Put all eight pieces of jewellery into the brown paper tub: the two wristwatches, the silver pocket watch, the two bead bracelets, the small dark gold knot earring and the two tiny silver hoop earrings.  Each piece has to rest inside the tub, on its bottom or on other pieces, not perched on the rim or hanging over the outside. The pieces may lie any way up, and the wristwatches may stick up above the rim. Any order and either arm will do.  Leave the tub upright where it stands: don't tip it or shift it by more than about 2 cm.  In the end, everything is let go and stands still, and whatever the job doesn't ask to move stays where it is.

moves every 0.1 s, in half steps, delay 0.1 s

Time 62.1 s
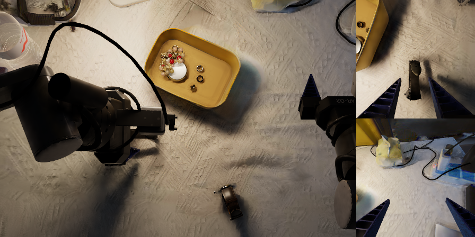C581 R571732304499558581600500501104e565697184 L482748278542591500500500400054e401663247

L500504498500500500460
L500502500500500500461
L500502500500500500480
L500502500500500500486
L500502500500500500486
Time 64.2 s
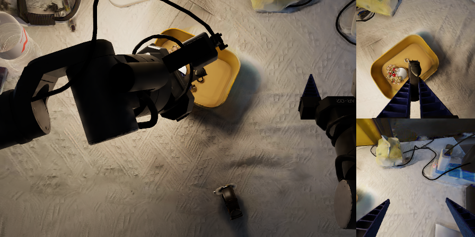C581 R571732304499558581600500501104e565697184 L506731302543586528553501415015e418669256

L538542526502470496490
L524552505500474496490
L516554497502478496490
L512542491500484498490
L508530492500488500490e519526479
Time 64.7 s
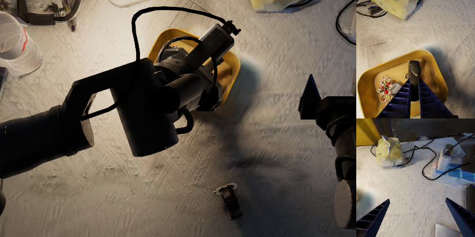C581 R571732304499558581600500501104e565697184 L514741307538583540572500431015e429678254

L506518496500492500490e513520483
L502516494
L500508502500496500490
L502504500
hold
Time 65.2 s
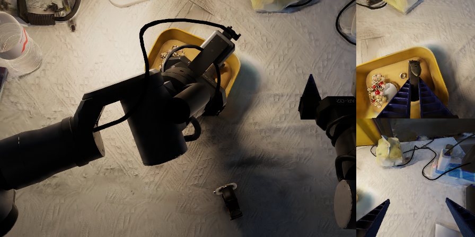C581 R571732304499558581600500501104e565697184 L515745306536583542576500435015e432682251

hold
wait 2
L502500500500500500518
L500500500500500500518
L500500500500500500514
hold
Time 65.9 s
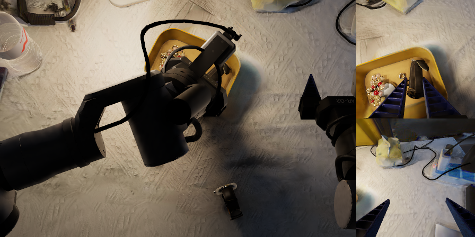C581 R571732304499558581600500501104e565697184 L515746306536583542576500435031e432682251

hold
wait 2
L496488496498494500500
L492476492494488500500
L485454479488478501500
L478436467484470503500
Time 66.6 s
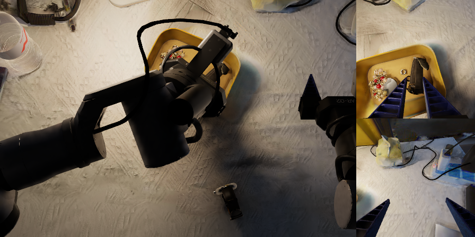C581 R571732304499558581600500501104e565697184 L513743304532585541581498441032e433682251

L493442454484470503505
L503460446484468501505
L515478415478460503516
L524486392474452503514
L535492378472452504517
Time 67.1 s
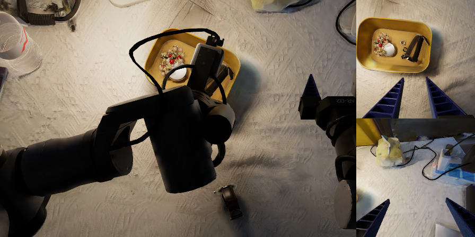C581 R571732304499558581600500501104e565697184 L512733287515593533597493475046e442683251

L533498376470452506511e548446561
L530498394476458507505
L525500402478458509500
L523504419480466507500e545478513
L519506441486474505500
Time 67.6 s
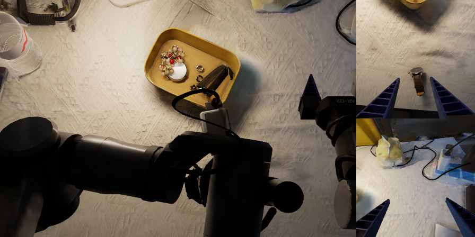C581 R571732304499558581600500501104e565697184 L520733256501599511598497520060e456677257

L514506461492484502500
L509506473494490500500
L501504488496494500500e503484514
L500500496e501482516
L498498508
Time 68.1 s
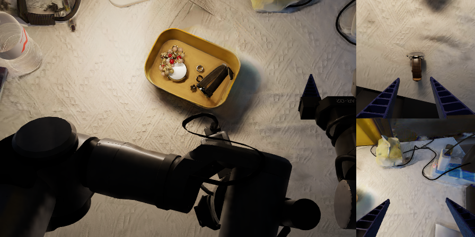C581 R571732304499558581600500501104e565697184 L523734248499600504595499532060e460676257

hold
hold
L500504508
L501508514500498502500
L499524514e495480518
L501534512500496500500e493478520
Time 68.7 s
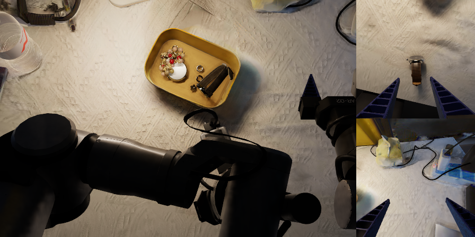C581 R571732304499558581600500501104e565697184 L523736250498600504594500533060e460675258

L495534512
L498528504
L498520502
L498514500e501474520
L500506498500500500460e503472522
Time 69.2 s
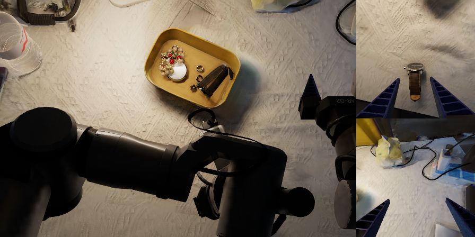C581 R571732304499558581600500501104e565697184 L523743251498600504594500535060e459673260

L498500508504502500460
L500500500500500500460
L500498500500500500474
L500498500500500500482
L500498500500500500481
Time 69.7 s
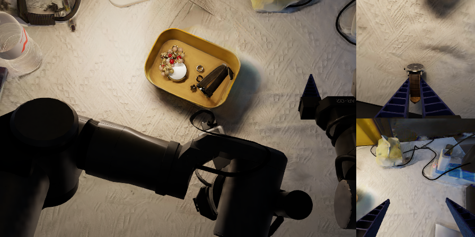C581 R571732304499558581600500501104e565697184 L522744251498600505594500534020e459669263

L500498500500500500481
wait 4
L498486508500504500490
L497474514502510500490
L487454547504522500490
L476440571502532500490e471428546
L468440606506536498490e457418547
L465448622508542498490
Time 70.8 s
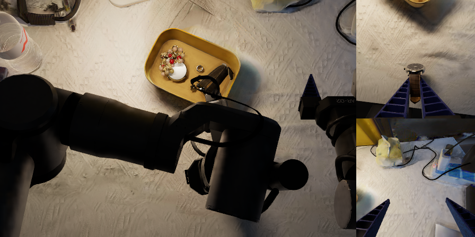C581 R571732304499558581600500501104e565697184 L518733263499600506599500515020e455660269

L459458627506540500490
L461464628506540500490
L461480626506538500490
L463494624504536498490
L472516604504532500490
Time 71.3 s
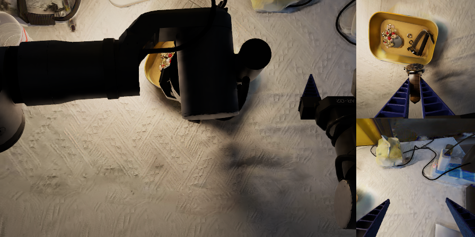C581 R571732304499558581600500501104e565697184 L508725295504599510596499473020e445647274

L481532585504526500490
L497548552502522500490
L506556534502516500490
L509550514500512500490
L504538508500506502490
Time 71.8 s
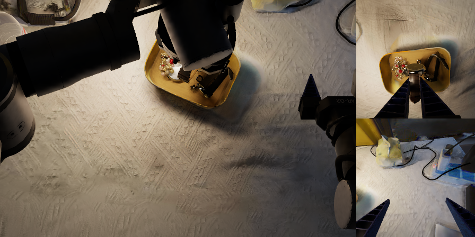C581 R571732304499558581600500501104e565697184 L507734311507599512588499452020e448649274

L504528504
L502520500e508520494
L498514502500502500490e502516494
L500510498
L500506500
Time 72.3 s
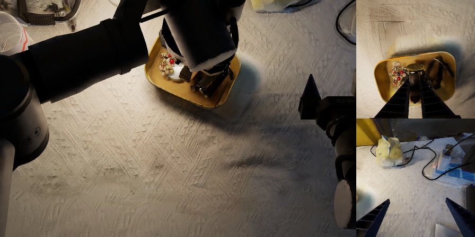C581 R571732304499558581600500501104e565697184 L508739312507599512586500450020e451653273

L500504498
L500504498
L500504498
L500504498
L500504498
L500504498
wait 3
L500500500500500500518
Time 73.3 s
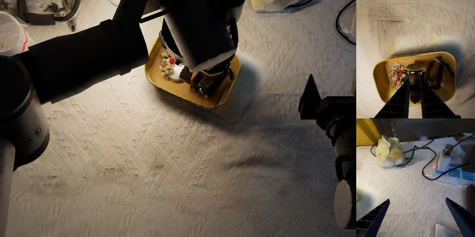C581 R571732304499558581600500501104e565697184 L508739312507599512586500450020e451653272

L500500500500500500518
L500500500500500500514
hold
hold
hold
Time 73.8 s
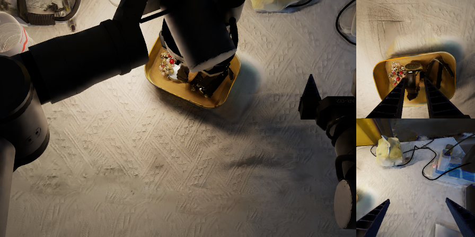C581 R571732304499558581600500501104e565697184 L508739312507599512586500450036e450653273

hold
L494486494
L489472489
L468454464
L450440439
L429446420
L421456412
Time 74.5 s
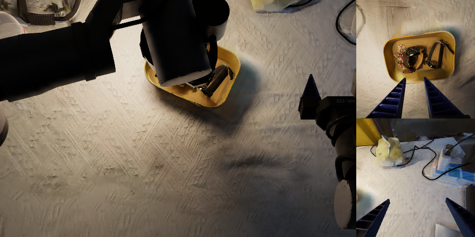C581 R571732304499558581600500501104e565697184 L499729303507599512587500451036e437649273

L426468430
L437474447
L456482466e451498481
L473488478e471504486
L489494491
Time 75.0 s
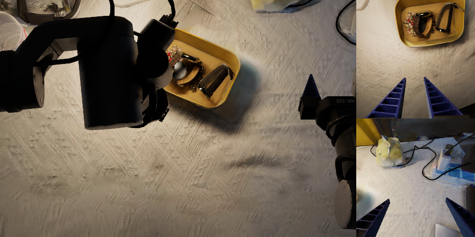C581 R571732304499558581600500501104e565697184 L483722289507599512586500450036e418645268

L496498498
hold
hold
hold
hold
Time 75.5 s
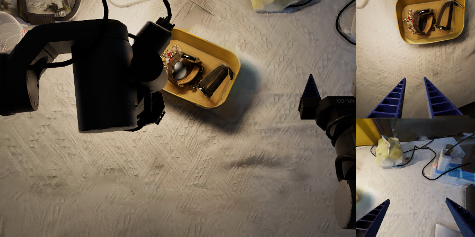C581 R571732304499558581600500501104e565697184 L482722289507599512586500449036e416645268

hold
hold
hold
hold
hold
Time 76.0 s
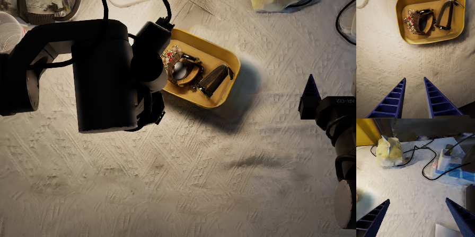C581 R571732304499558581600500501104e565697184 L482722289507599512586500449036e416645268

hold
hold
hold
hold
hold
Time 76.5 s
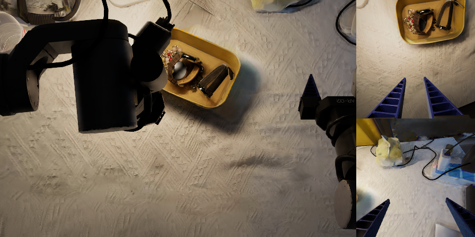C581 R571732304499558581600500501104e565697184 L482722289507599512586500449036e416645268

done
